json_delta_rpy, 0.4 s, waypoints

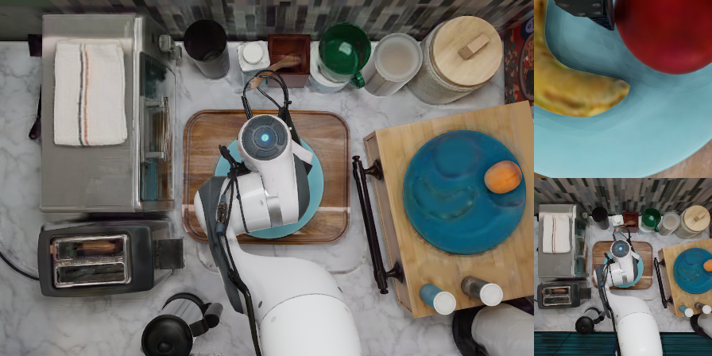R 588 58 43, 0 1 -100, 94 34 0, 83. Camera 499 49 1082, 4 0 -100, -1 -100 0

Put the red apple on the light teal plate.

{"arm": {"position": {"x": 2.0, "y": 0.0, "z": -3.0}, "rotation": {"roll": -0.3, "pitch": -0.3, "yaw": 0.3}, "grip": 0.49}}
